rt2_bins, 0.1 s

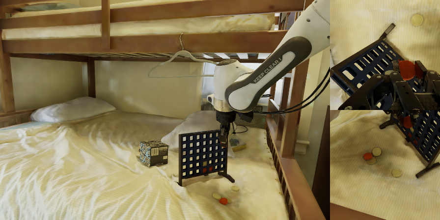R 601 -161 283, 12 -32 -94, -35 87 -34, 30. Camera 189 596 572, 71 -68 -19, -69 -72 4

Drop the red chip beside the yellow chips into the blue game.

0 132 125 135 133 119 118 255
